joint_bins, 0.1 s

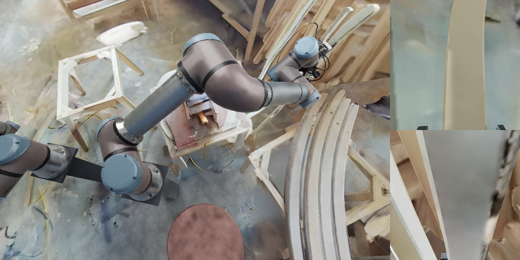R joints 37 -26 59 -159 -86 -178, 688 -885 475, 39 -41 -83, -79 -62 -7, 27. L joints 167 1 60 -147 -108 -113, 107 915 64, 27 -14 -95, 16 -97 19, 63. Camera -30 -523 1264, 36 17 -92, 21 -97 -10

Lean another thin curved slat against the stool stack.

128 128 128 128 128 128 0 128 128 128 128 129 128 161
